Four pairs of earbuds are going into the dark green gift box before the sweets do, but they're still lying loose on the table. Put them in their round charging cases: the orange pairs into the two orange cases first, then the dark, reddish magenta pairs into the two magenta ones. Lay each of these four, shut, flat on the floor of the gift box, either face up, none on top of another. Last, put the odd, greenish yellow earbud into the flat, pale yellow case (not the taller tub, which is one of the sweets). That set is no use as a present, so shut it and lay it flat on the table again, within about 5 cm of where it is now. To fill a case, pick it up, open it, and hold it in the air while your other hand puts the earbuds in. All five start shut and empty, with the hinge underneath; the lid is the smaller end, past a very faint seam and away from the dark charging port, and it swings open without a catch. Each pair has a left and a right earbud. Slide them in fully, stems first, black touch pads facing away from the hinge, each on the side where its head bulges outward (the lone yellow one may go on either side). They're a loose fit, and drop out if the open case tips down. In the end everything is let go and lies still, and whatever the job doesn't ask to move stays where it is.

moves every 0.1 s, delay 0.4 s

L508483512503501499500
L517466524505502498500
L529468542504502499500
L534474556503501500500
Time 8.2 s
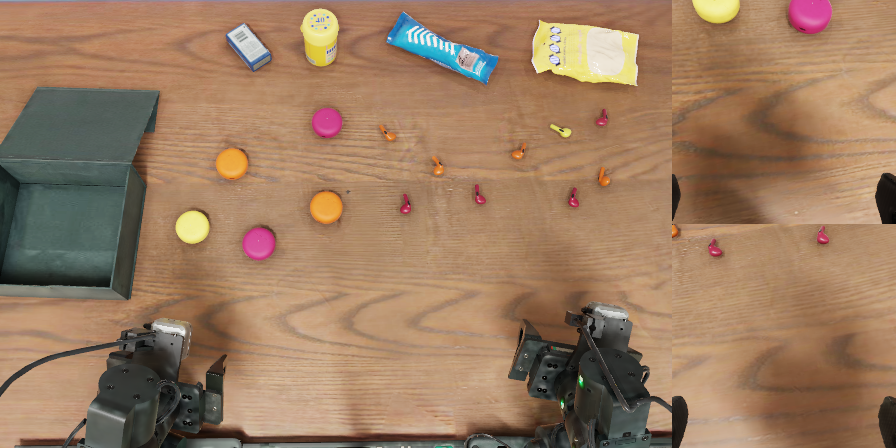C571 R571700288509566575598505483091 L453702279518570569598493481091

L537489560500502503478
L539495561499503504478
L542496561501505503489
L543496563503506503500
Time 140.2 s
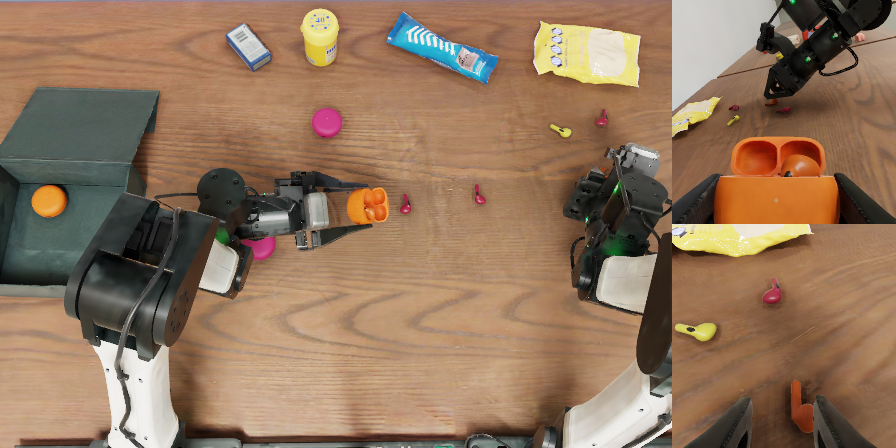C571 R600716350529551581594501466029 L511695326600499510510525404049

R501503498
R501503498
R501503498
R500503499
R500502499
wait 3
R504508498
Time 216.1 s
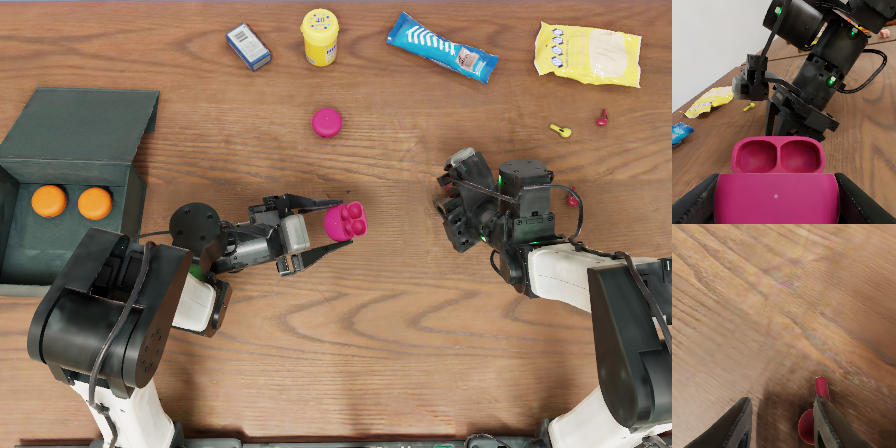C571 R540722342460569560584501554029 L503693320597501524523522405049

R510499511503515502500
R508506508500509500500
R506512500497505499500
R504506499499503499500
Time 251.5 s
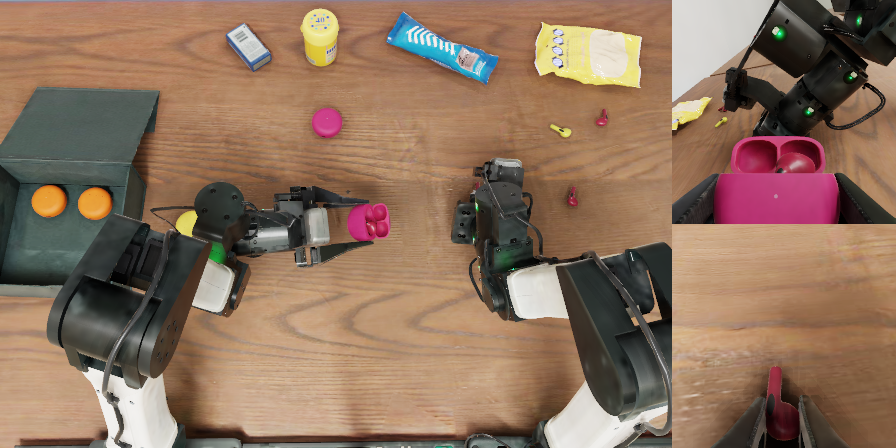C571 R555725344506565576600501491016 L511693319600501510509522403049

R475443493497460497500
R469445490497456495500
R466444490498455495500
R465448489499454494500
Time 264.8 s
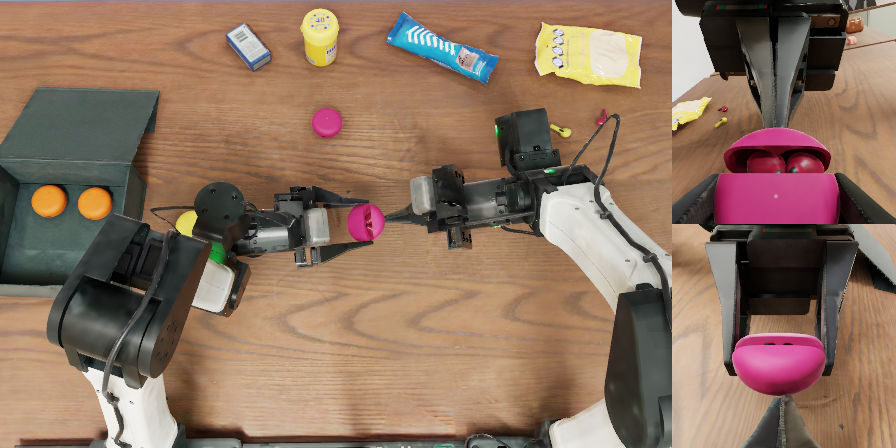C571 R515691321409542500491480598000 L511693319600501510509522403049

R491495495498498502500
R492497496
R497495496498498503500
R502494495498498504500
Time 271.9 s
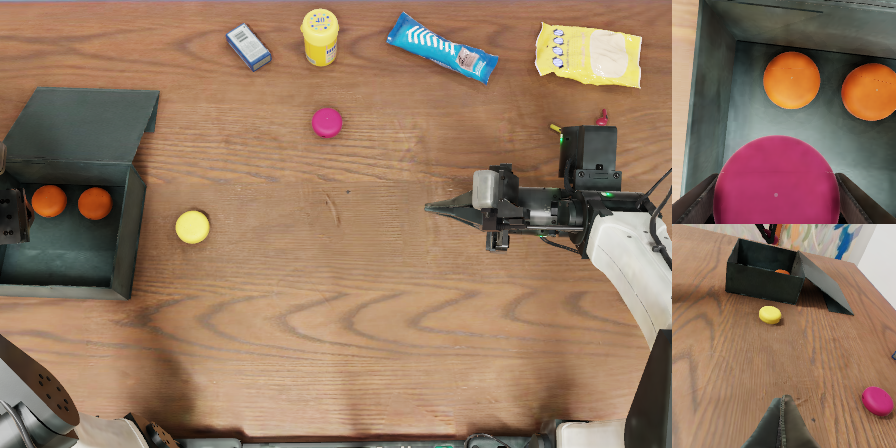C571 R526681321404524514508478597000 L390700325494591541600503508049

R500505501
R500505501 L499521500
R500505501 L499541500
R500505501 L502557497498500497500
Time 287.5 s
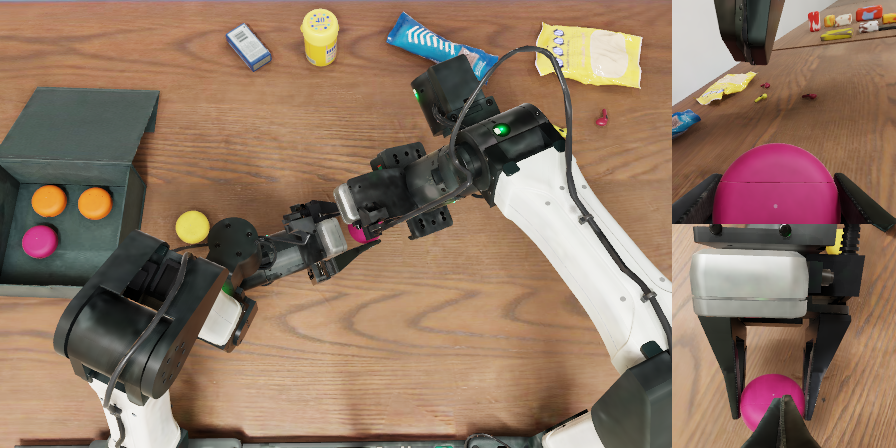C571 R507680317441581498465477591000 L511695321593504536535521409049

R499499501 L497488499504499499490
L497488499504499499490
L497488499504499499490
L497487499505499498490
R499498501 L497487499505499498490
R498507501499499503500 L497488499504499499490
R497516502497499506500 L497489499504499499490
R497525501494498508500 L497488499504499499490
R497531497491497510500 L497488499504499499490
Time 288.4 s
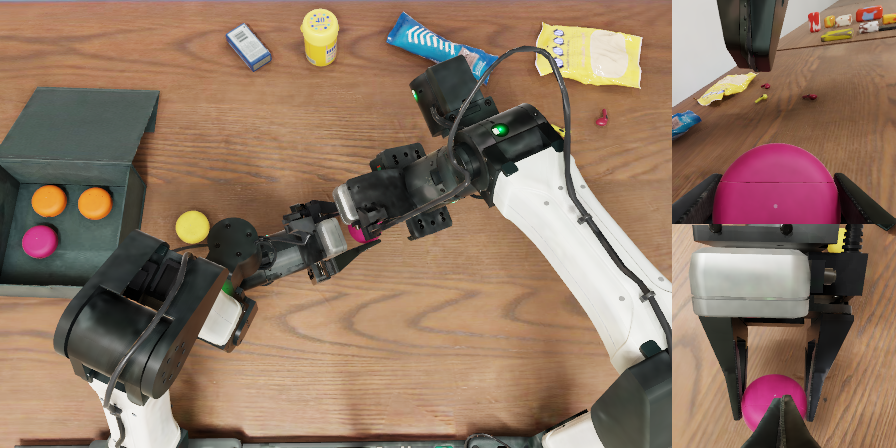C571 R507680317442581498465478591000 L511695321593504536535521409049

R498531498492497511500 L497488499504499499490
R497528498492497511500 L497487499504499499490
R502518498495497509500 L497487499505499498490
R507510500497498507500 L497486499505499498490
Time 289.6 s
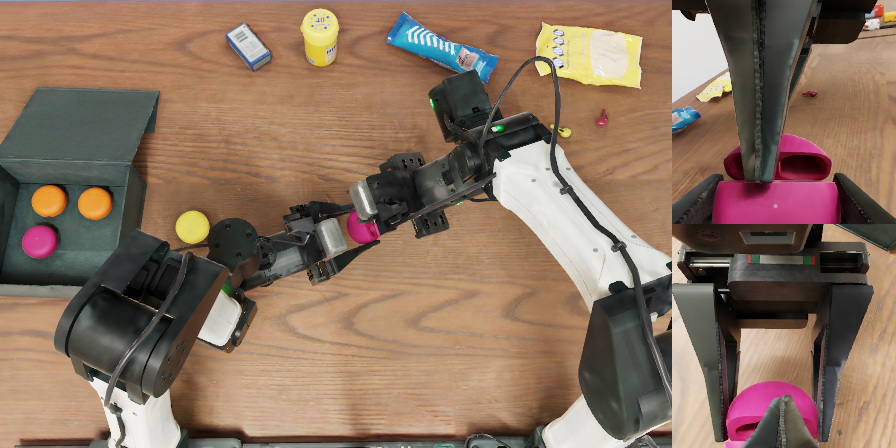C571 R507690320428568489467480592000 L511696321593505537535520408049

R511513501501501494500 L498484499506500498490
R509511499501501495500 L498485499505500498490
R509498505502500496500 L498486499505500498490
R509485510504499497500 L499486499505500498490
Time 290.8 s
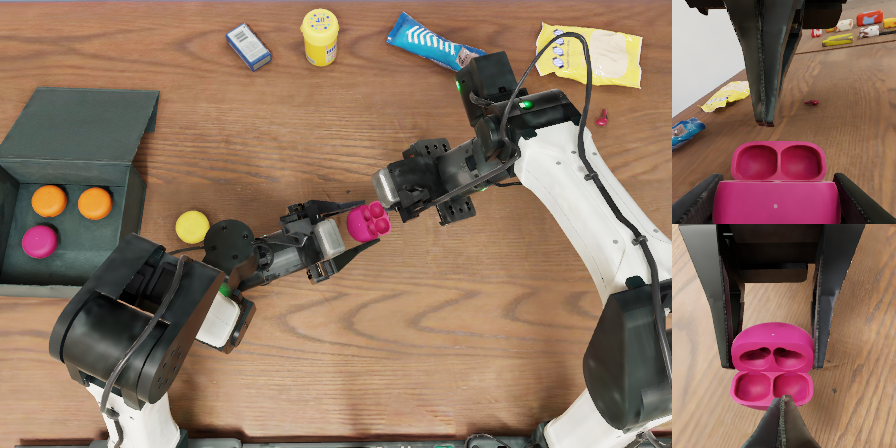C571 R515688323433574490466481592000 L511693320593502536535523409049

R505504497 L499496501
R505504497 L499496501
R505504497 L499496501
R504503498 L499498501
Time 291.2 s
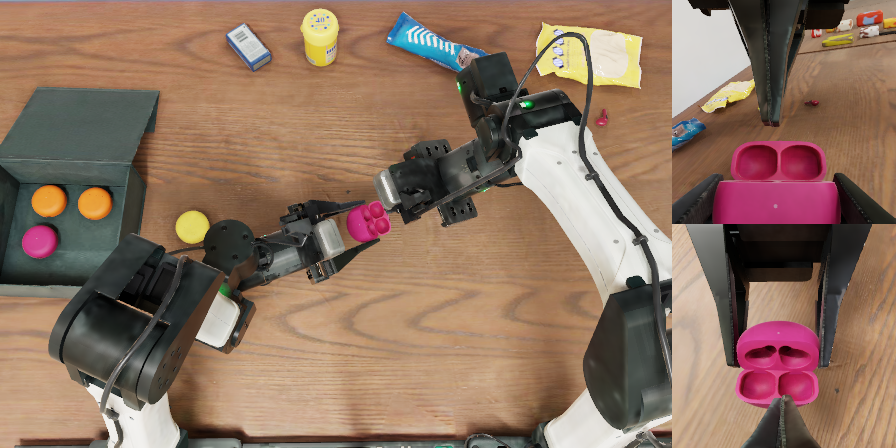C571 R515688322434574490465481592000 L511693320593502536535523409049

R502501499
hold
hold
hold
hold
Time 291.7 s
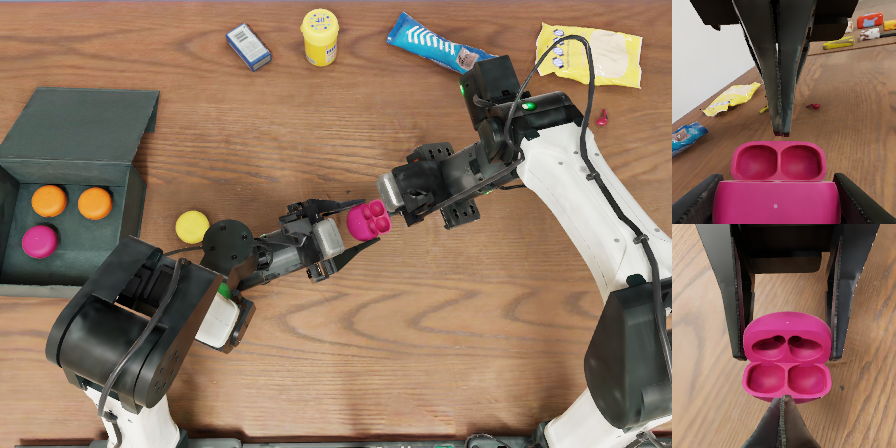C571 R516689322434574489465482592000 L511692320593501536535524409049

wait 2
R512489510503503501500
R524480522506506502500
R538484524504517503500
R543489523502526503500
R546495520499532504530
R545497521496536505530
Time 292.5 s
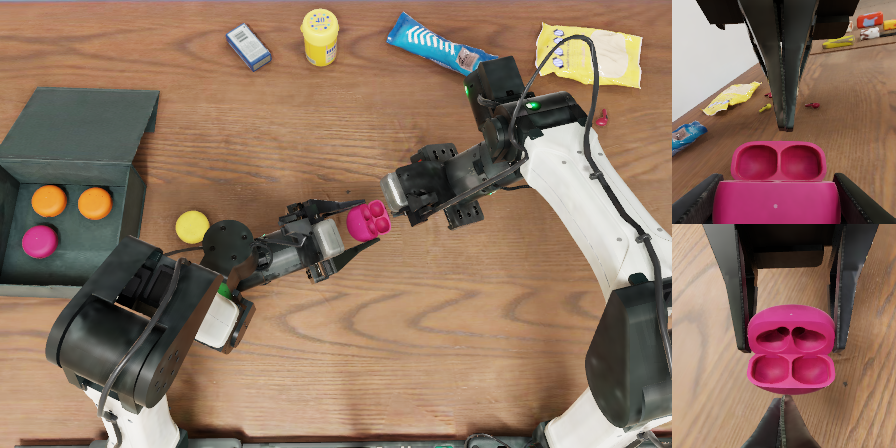C571 R519689322434574489467484593000 L511692320593501536535523409049

R544499525495537506519
R544501525494538507500
R544502525494539508500
R545503525495540508500
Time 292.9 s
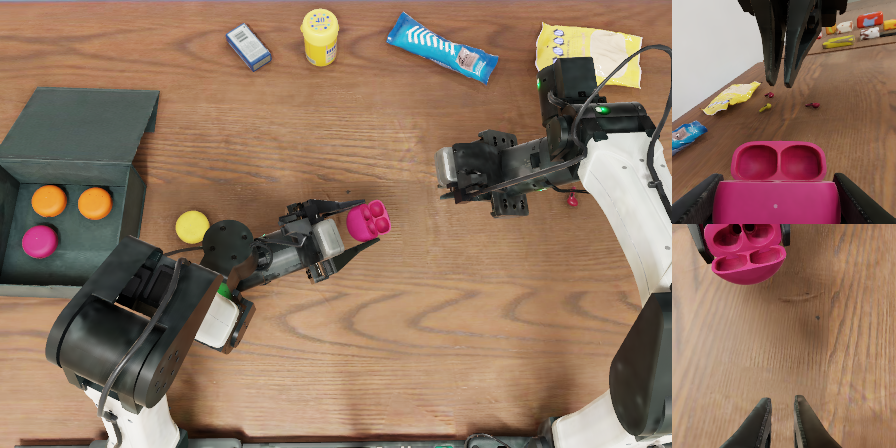C571 R533689329433574506488481598011 L511692320593501536535523409049

R546504525495541508500
R547506525494541509500
R548512525493541509500
R549517526493542509500
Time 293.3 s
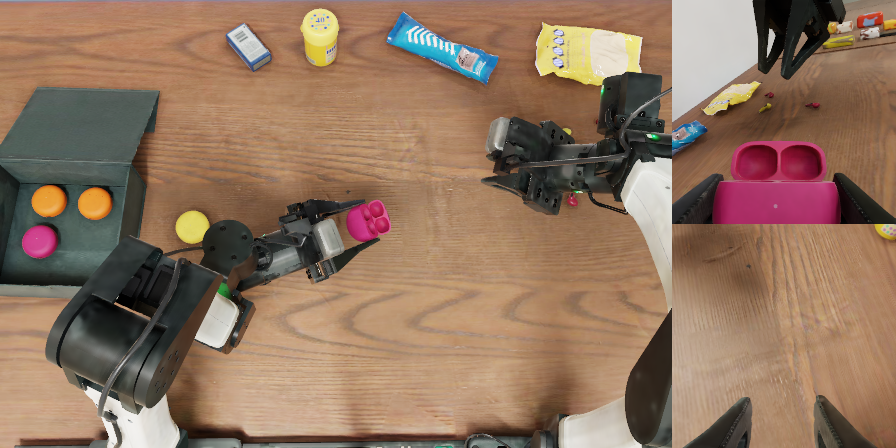C571 R549691338437571531528483595030 L511692320593501536535523409049

R549521526493542510500
R550525526493543511500
R552526526494543510500
R553525526496544510500
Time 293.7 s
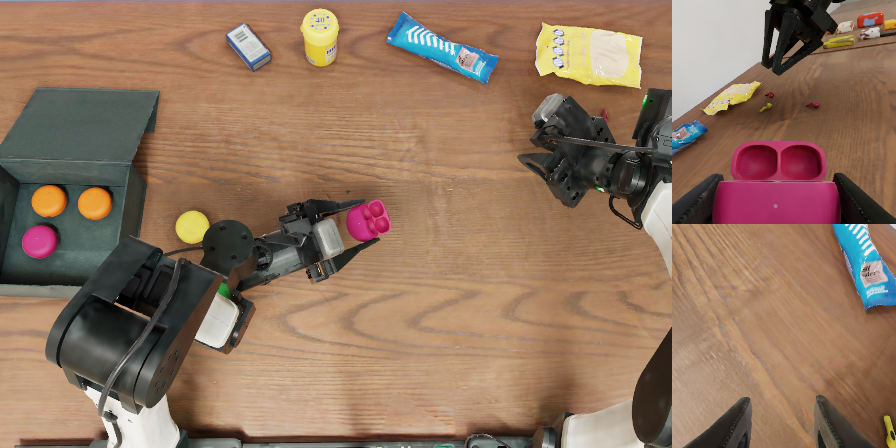C571 R566695349452567557568486572030 L511692320593501537535523409049

R556514533500544509500
R559505540504545508500
R559509543505540506500
R560512546506536504500
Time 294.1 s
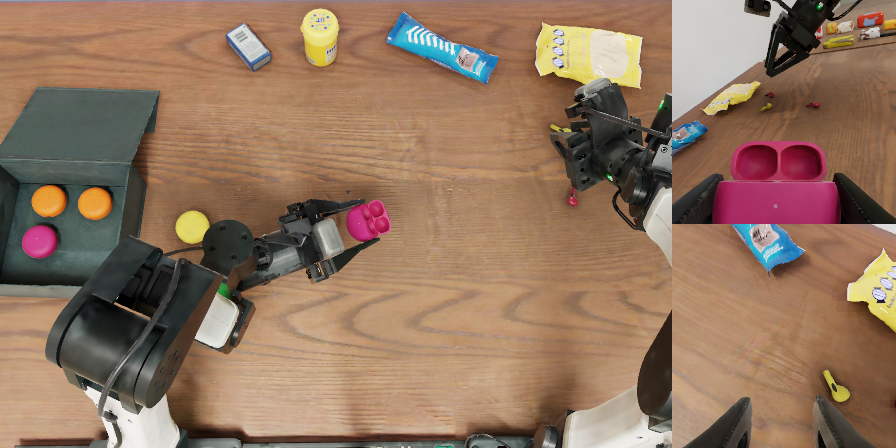C571 R579700358470565570589492545030 L511692320593501537535523409049

R544517535504525503500
R528519526503517502500
R513516510501510501500
R505515500499506501500
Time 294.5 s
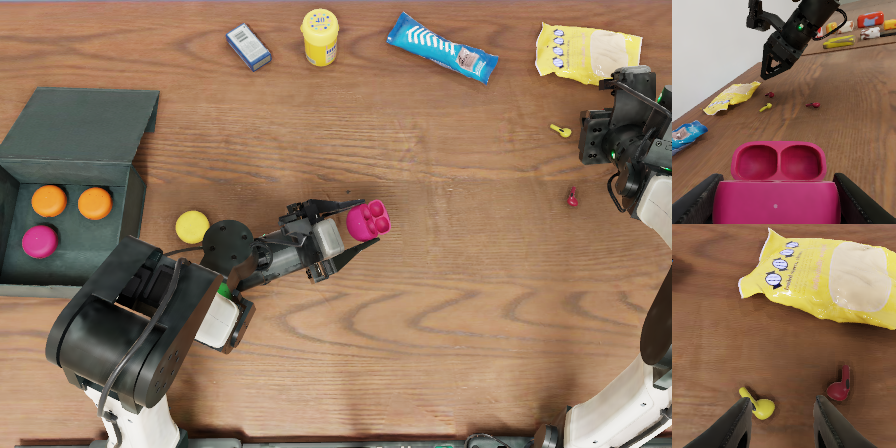C571 R597707370499562578600498503030 L511692320593501537535523409049

R503507499499504501500
R502506500499503500500
R502504501500503500500
R502504501500503500500
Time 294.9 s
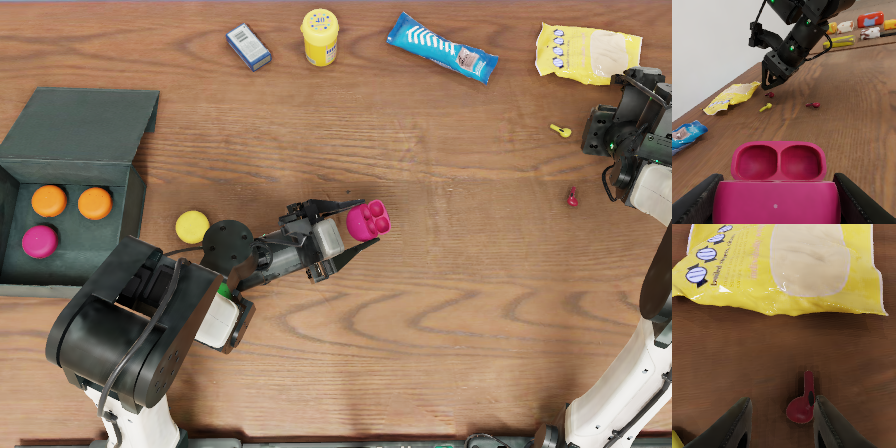C571 R604716375508564577599501488030 L511692320593501537535523409049

R502504501
R502503502
R502503502
R502503502
R502503502
R502503502
R502503502
R501501502
R501499502
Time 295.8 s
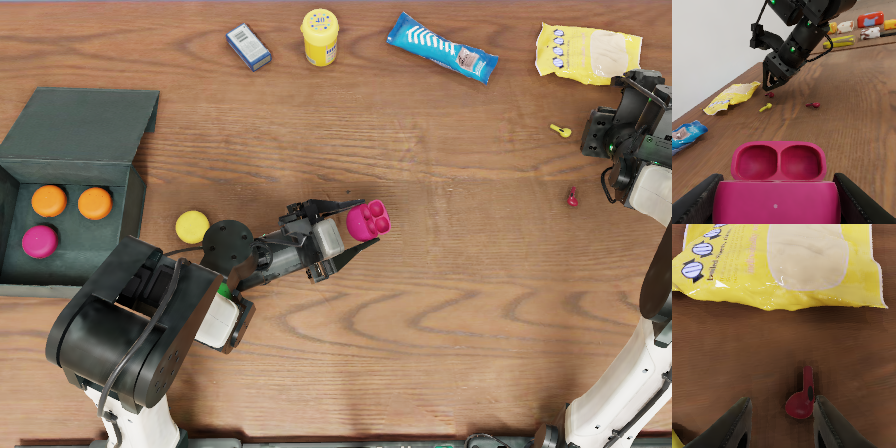C571 R604717374509564576599502487030 L511692320593501537535523409049

R501498502
R501498502
R500498502
R500498502
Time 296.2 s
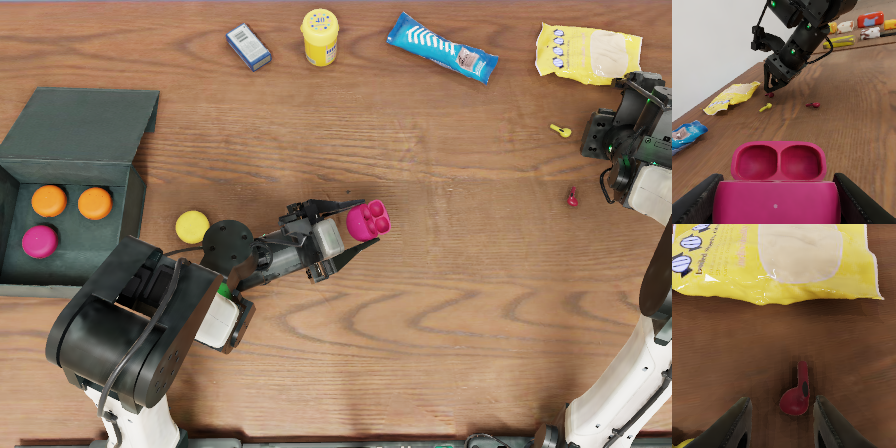C571 R605718374511565575599502485030 L511692320593501537535523409049

R500498502
R500498503
R500498503
R500499502
R500498502
R500498502
R500499502
R500499502
R503506502
R507513501
R505517503
R504517504
R504511506
R504504508
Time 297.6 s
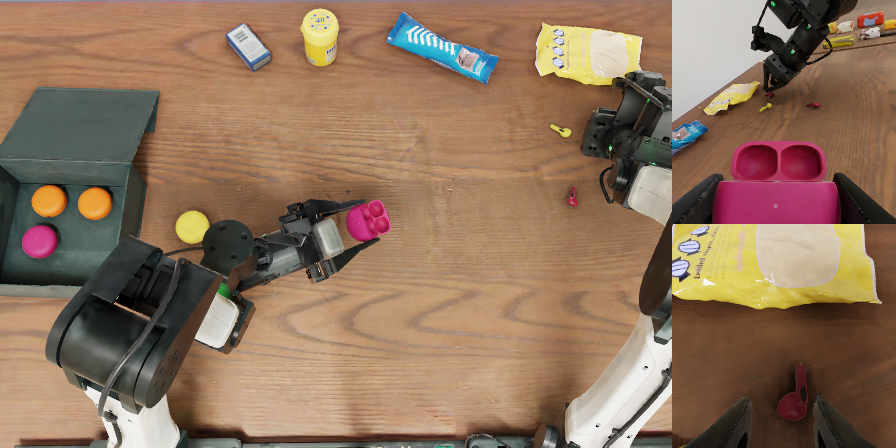C571 R605719375511564576599502484030 L511692320593501537535523409049

R504499507
R503499506
R503500505
R503499505
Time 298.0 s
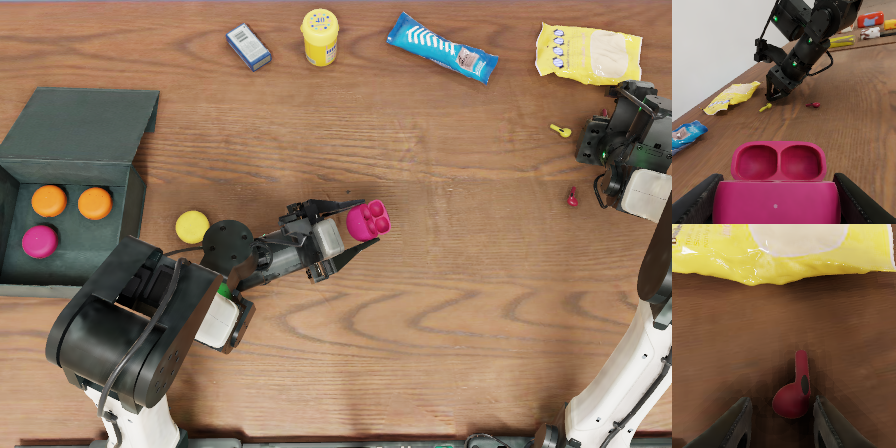C571 R605725375511565575599502484030 L511692320593501537535523409049

R503500505
R503500505
R503500505
R503499504
R503499504
R502500503
R502500503
R502500503
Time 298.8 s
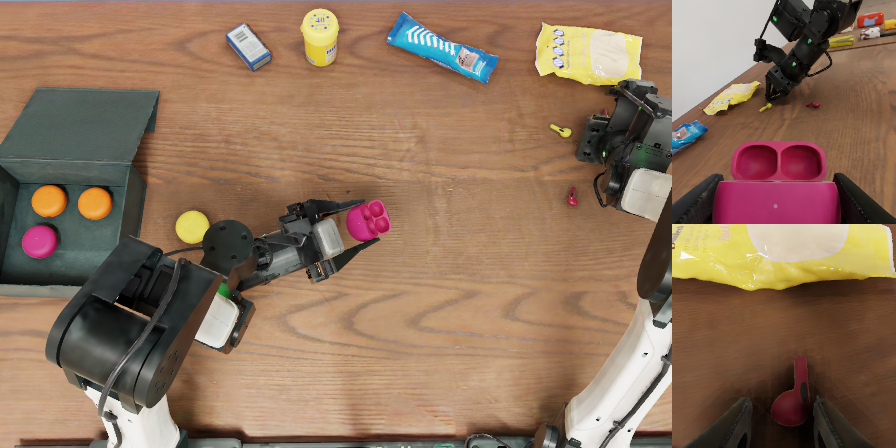C571 R605725376511564576599502484030 L511692320593501537535523409049

R502500503
R502500502
R502500501
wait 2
R502500500
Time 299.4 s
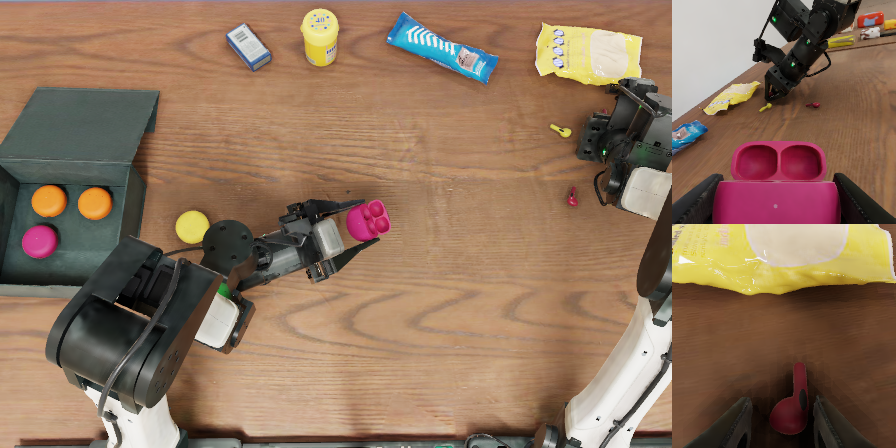C571 R606725376511564576599502484030 L511692320593501537535523409049

R502500500
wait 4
R500500500500500499495
R500499500500500500495
R500500500500500500491
R500500500500500500491
R500499500500500500491
R500500500500500500491
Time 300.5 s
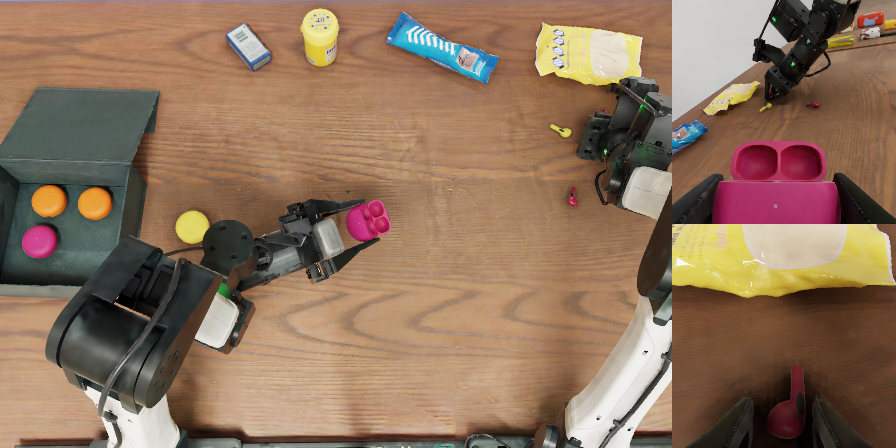C571 R606725376511564576599502484027 L511692320593501537535523409049

R500500500500500499493
R500499500500500499493
R500500500500500500495
R500500500500500500495
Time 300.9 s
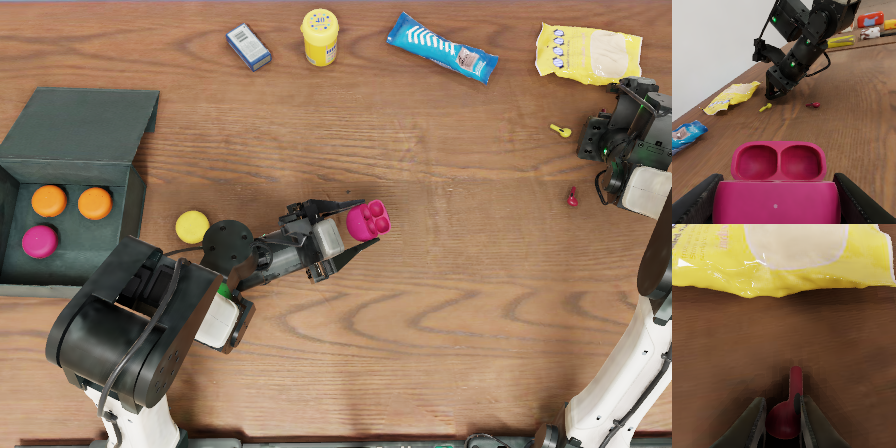C571 R606725377510564576599502485016 L511692320593501537535523409049

R494479496501500499506
R487458493503501499500
R473446484501492498500
R463437479500483496500
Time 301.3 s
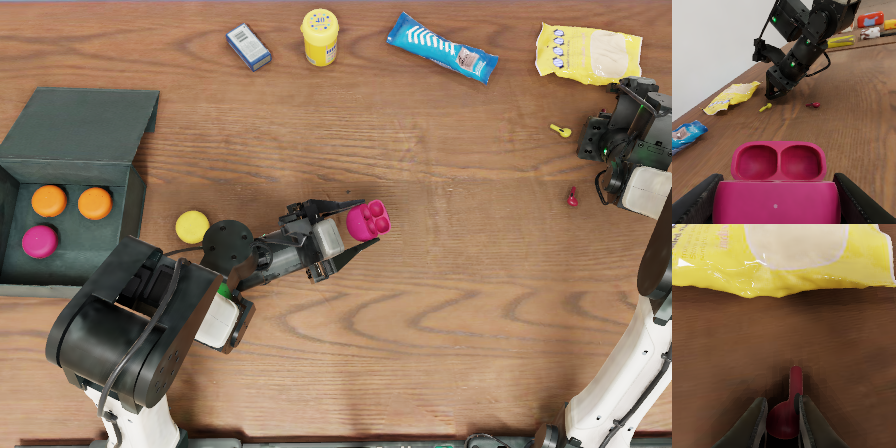C571 R606725377510564576599502485015 L511692320593501537535523409049

R455428485502472493500
R452425492504465491500
R449434490503460490500
R447437488504458489500
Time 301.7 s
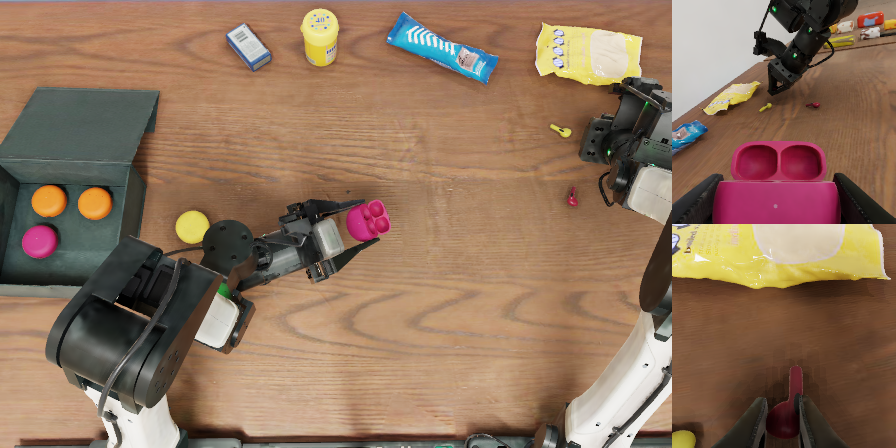C571 R604719372509568573599502486015 L511692320593501537535523409049

R444441484505457488500
R443443482505456488500
R443446481506456487500
R444447480508456487500
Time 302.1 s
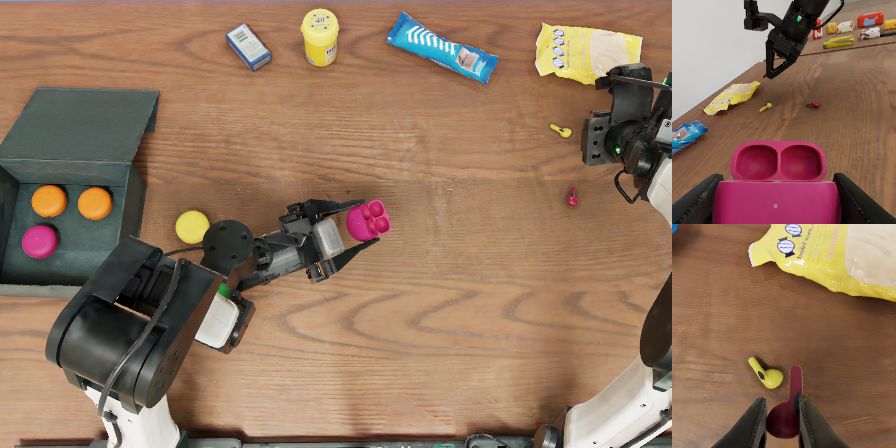C571 R592705364491574566599498516015 L511692320593501537535523409049

R444449479509457487500
R445451478510457487500
R446453477511457487500
R447456475511458488500
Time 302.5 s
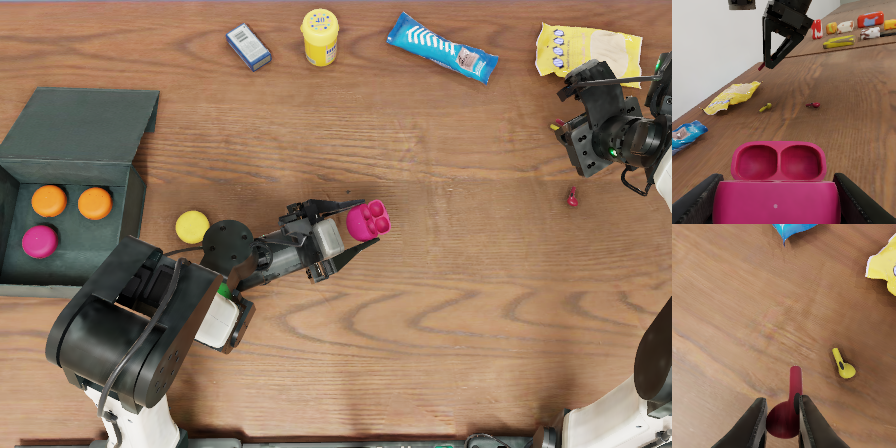C571 R576696355472581551583494555015 L511692320593501537535523409049

R447458475512458488500
R448460474513459488500
R449462473514460489500
R450464471514461489500
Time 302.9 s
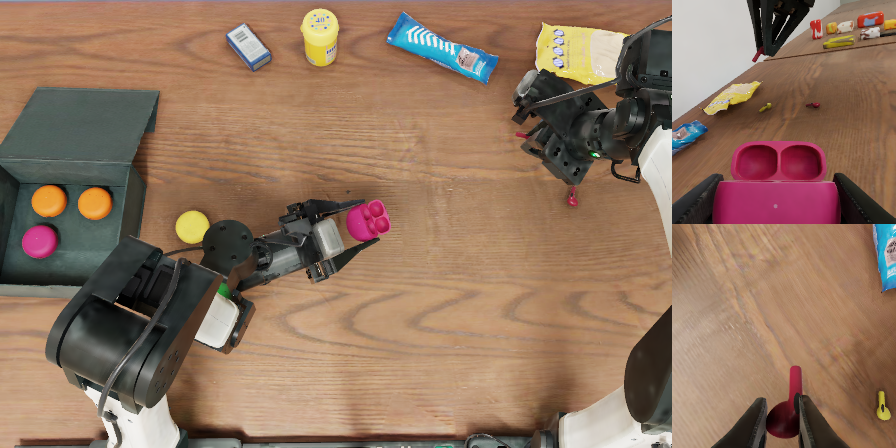C571 R560687346462586535552489585015 L511692320593501537535523409049

R451467471515461490500
R451469470516461490500
R450485466512466492500
R448500462509471493500
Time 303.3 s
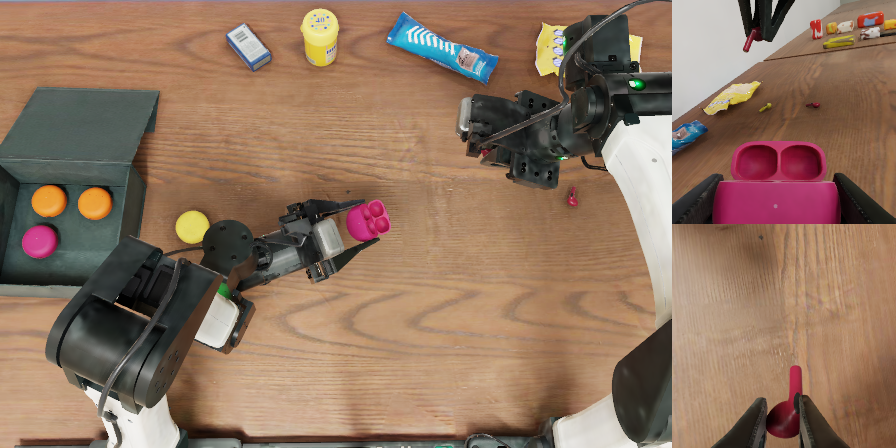C571 R544680337459589521511482598015 L511692320593501537535523409049

R461513470505483496500
R475523479502492498500
R491520488499498498500
R497513491
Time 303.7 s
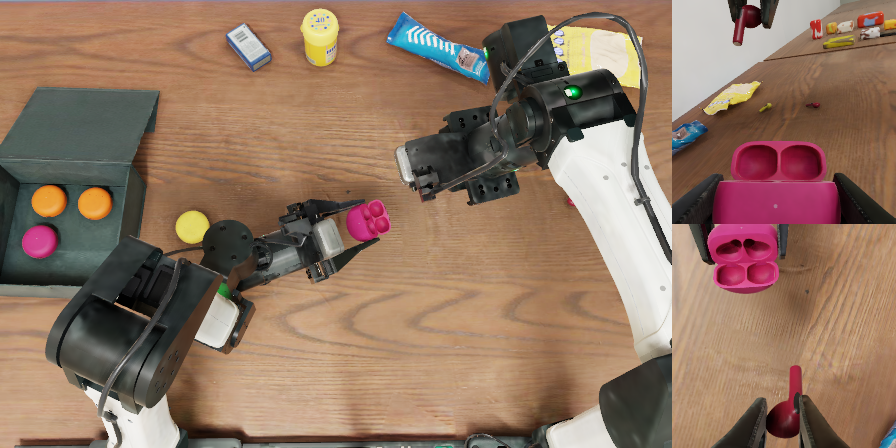C571 R527677328461591513470474592015 L511692320593501537535523409049

R497506493
R496505493
R496503493
R496502493
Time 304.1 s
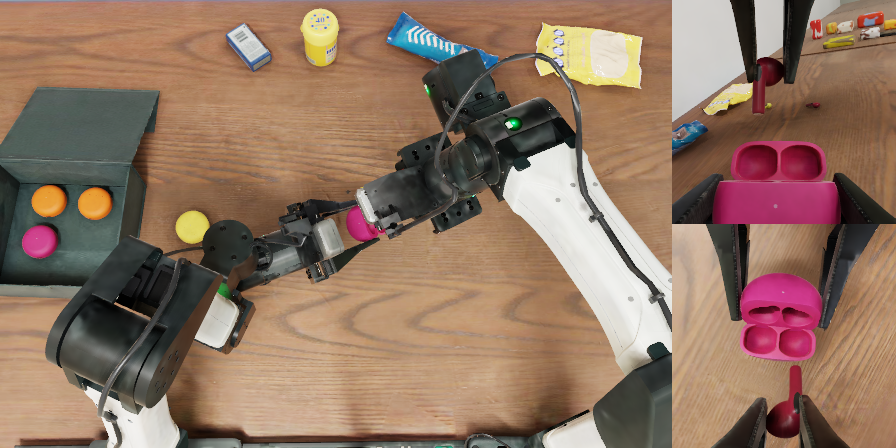C571 R519683323463592509459475587015 L511692320593501537535523409049

R496502492
R496502492
R496502492
R496502492
R496502493
R497500494
R499497497
R499497497
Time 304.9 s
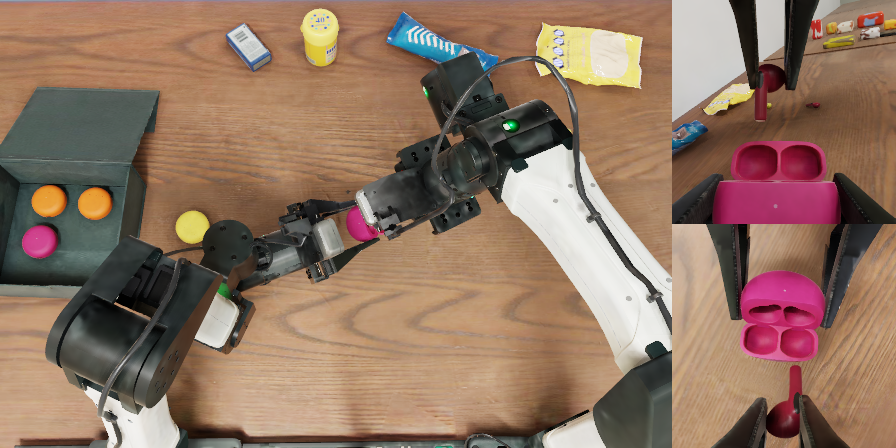C571 R519685323464593509458475587015 L511692320593501537535523409049

R499496498
R499496498
R499496498
R499496498
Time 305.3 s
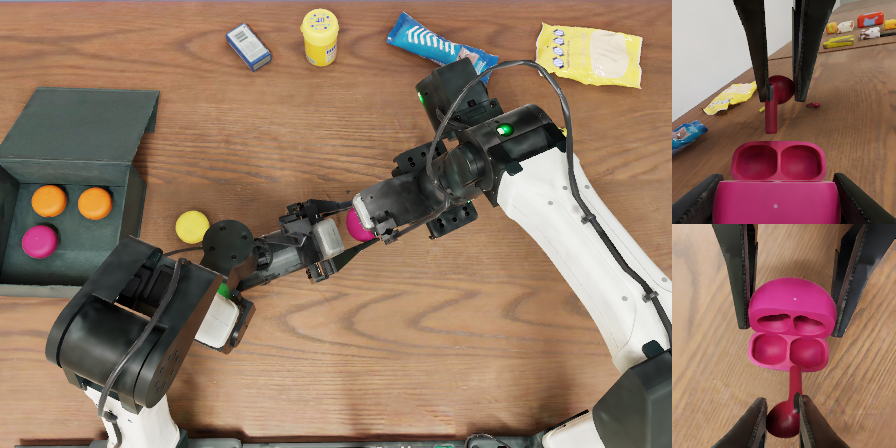C571 R518686322464593508458476588015 L511692320593501537535523409049

R499496498
R499496498
R499495498
R499495499
R499496499
R499498499
R500498499
R500498500
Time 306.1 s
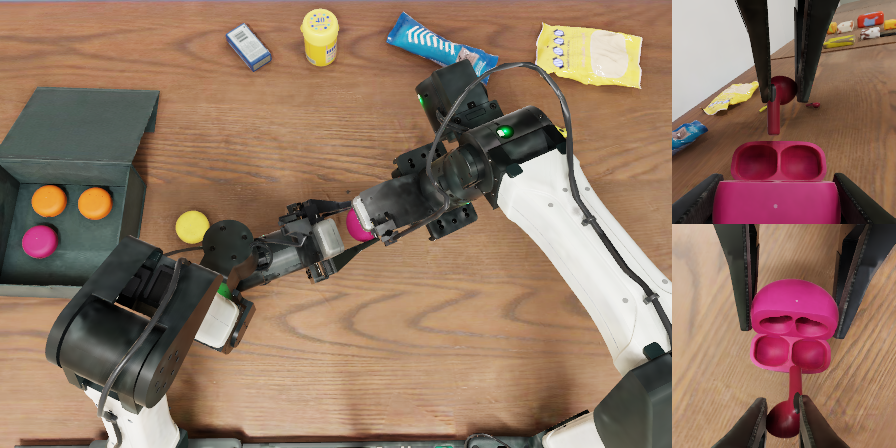C571 R518686321464593508459476588015 L511692320593501537535523409049

R500497500
R500497500
R498499499499501501500
R496500498
R494502497499503502500
R492504496498504502500
R493504495497504501500
R493503496497504501500
R496502498498503501500
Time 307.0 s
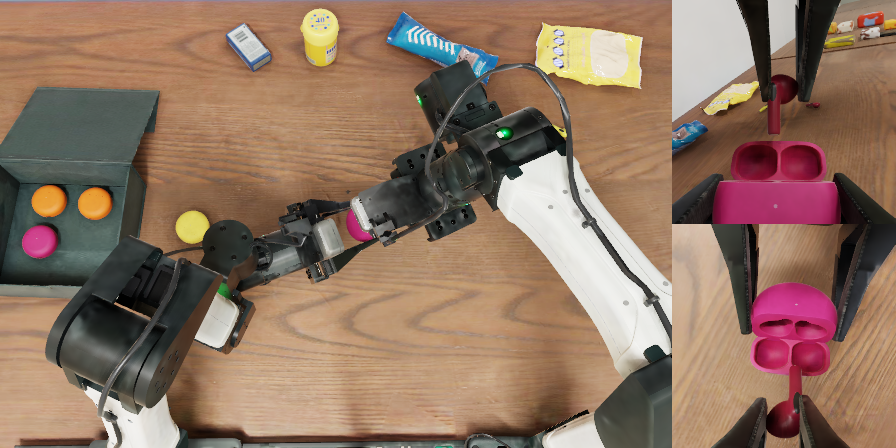C571 R518686321463593509459476588015 L511692320593501537535523409049

R498502499
hold
hold
hold
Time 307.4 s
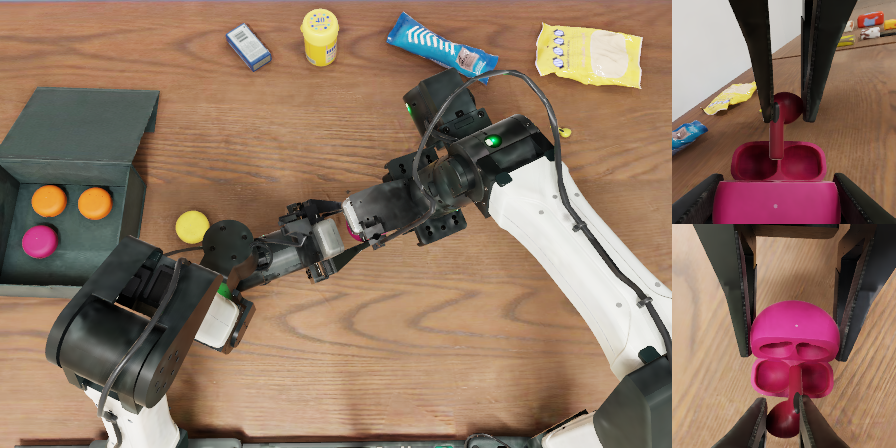C571 R515687320463593508462477590015 L511692320593501537535523409049

R498503499
R497504499
R496505498
R496504498
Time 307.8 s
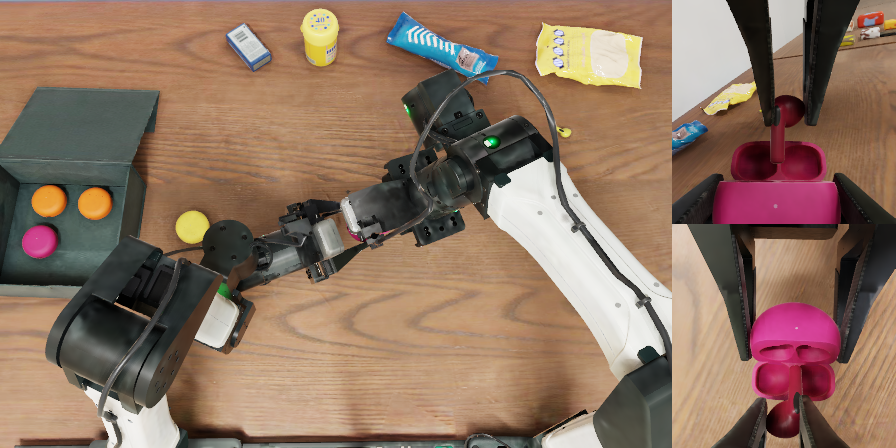C571 R515687320463593508464478591015 L511692320593501537535523409049

R496504497499500501500
R496503498
R497501498
R498500499
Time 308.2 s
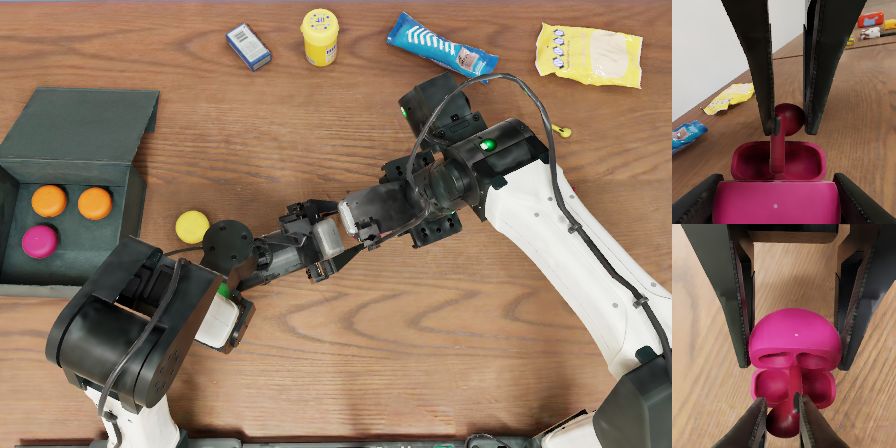C571 R514688319463592508464477590015 L511692320593501537535523409049

hold
hold
hold
R496499498499500502500
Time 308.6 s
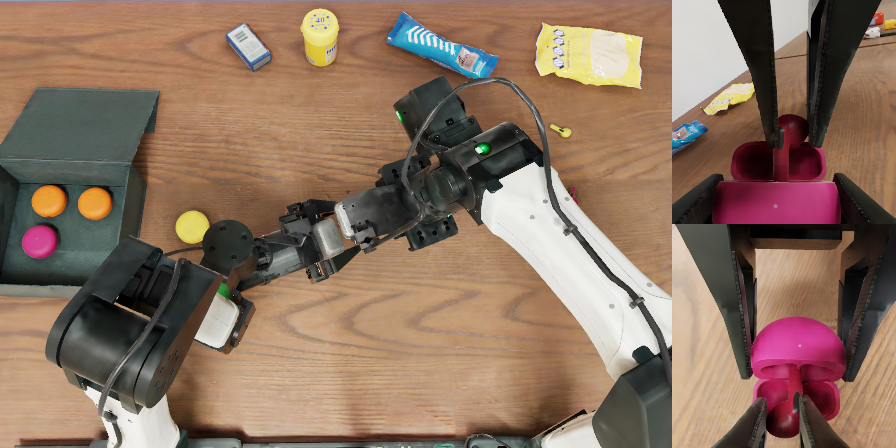C571 R513689319462592508464478591015 L511692320593501537535523409049

R494498496498499504500
R494498496498499504500
R495499497498499503500
R497499498
R497499498
R496500498499499502500
R496501499
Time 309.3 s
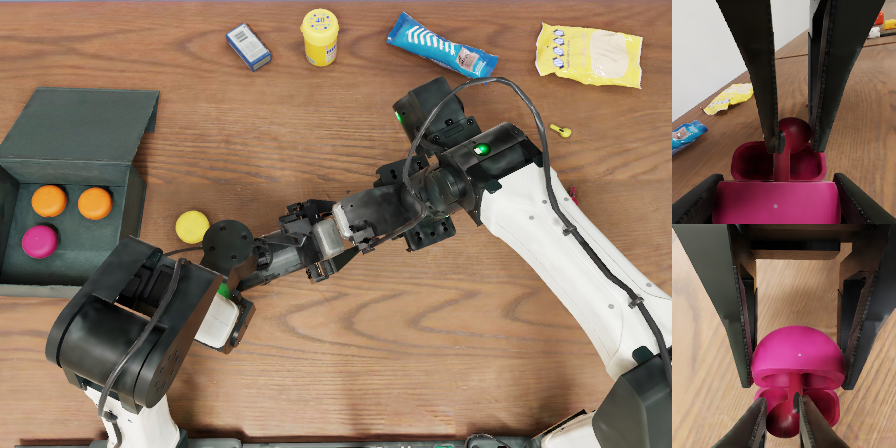C571 R512689318460592507464478591015 L511692320593501537535523409049

R496503499500499503500
R496504498499499503500
R497505497
R497504497
R498504498
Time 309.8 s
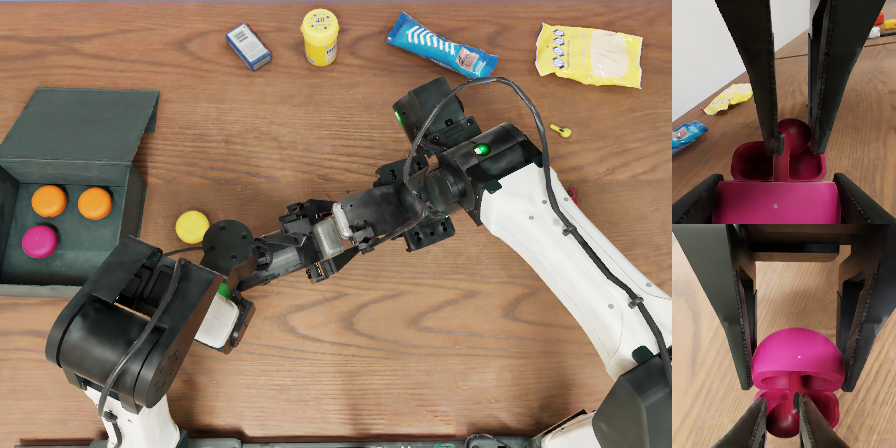C571 R512689318460591507465477591015 L511692320593501537535523409049

R499503498
R499501499
hold
hold
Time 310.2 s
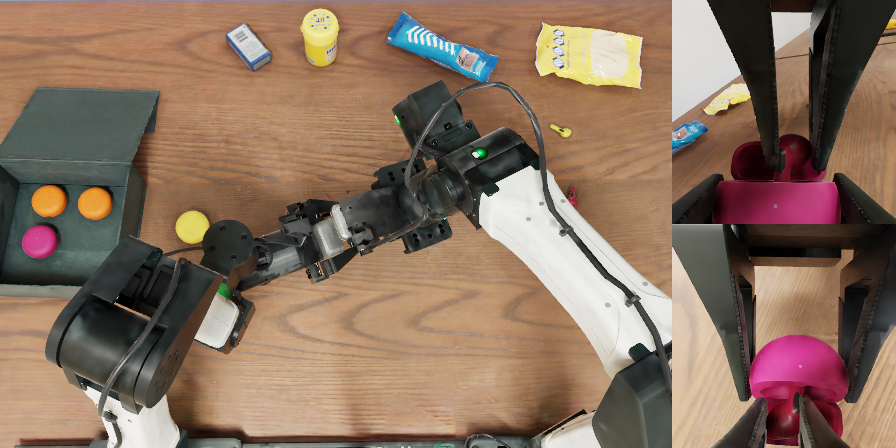C571 R511690318458590506464477591015 L511692320593501537535523409049

R500501499499500501514
hold
R499501499500500500496
R500501499499500500491
hold
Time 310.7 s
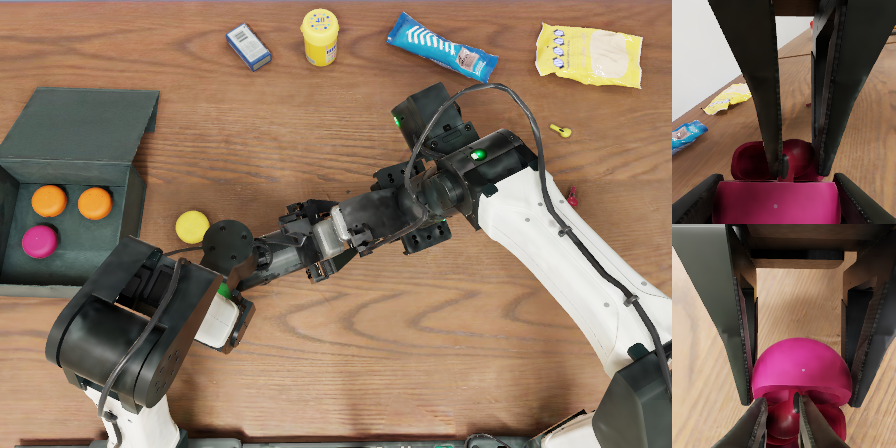C571 R511690318458590506464477591018 L511692320593501537535523409049

hold
hold
hold
hold
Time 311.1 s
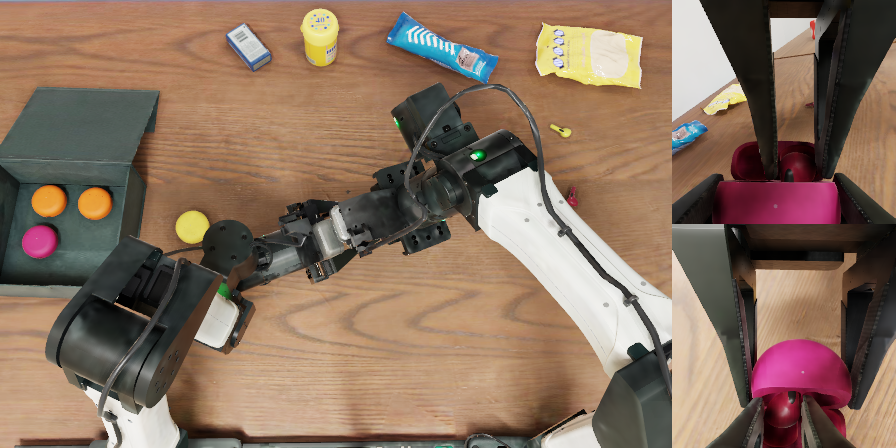C571 R511691318457590506465477591018 L511692320593501537535523409049

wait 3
R500494502502500501505
R500488504503500502505
R502476507503499507500
R503464509504498513500
R506461510502497517500
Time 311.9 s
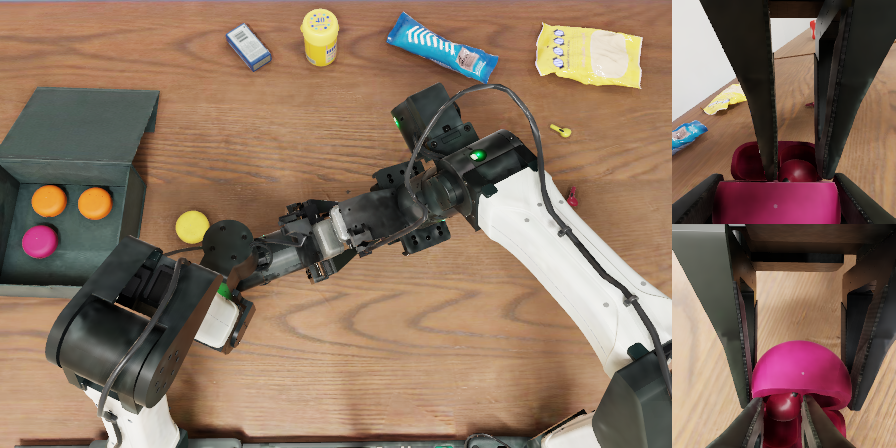C571 R510691318457590506465477591018 L511692320593501537535523409049

R507463507501496518500
R515471504501499514500
R522475504502503509500
R531487502500515507500
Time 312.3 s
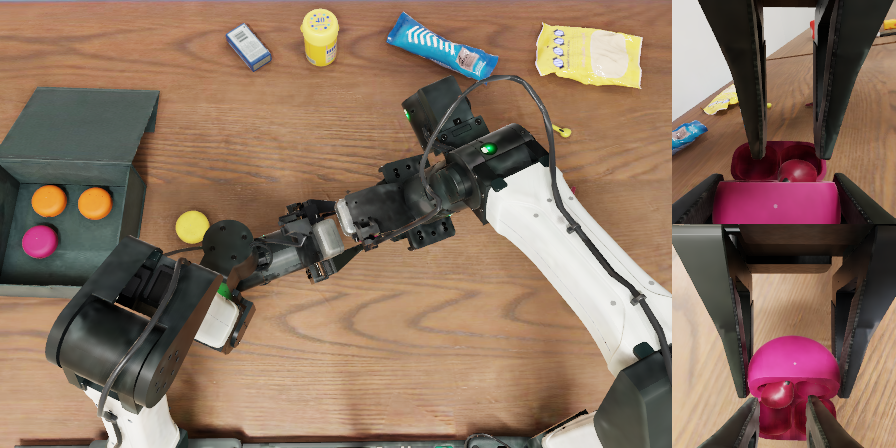C571 R512687319452588505467477591023 L511692320593501537535523409049

R536500500497525506500
R539508499494533506507
R538509503493537507507
R538507507493540507500
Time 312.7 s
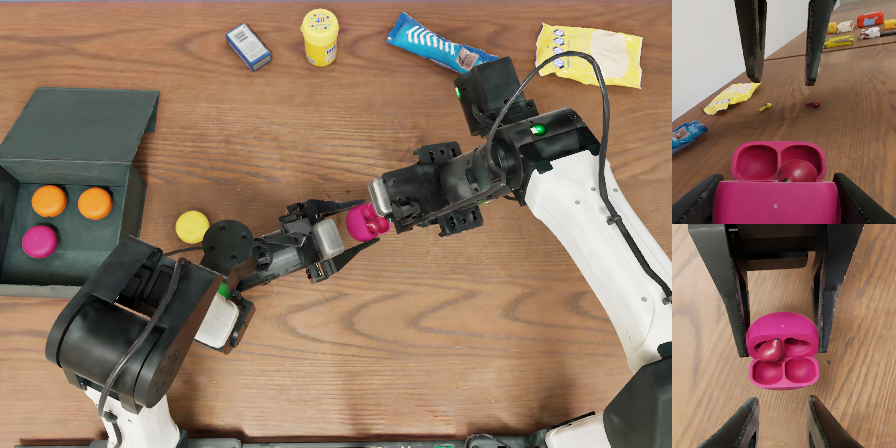C571 R518682320442582504474477594023 L511692320593501537535523409049

R538508508494541508500
R539510508494541507500
R541513507494542507500
R541514508495542508500
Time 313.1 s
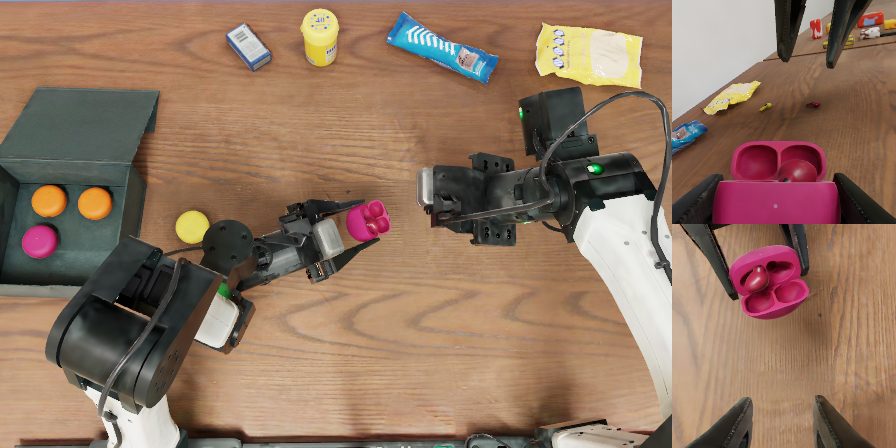C571 R530684322441578521506478597029 L511692320593501537535523409049

R542515509496543508500
R543516509496543508500
R544516509497544508500
R545517509498544508500
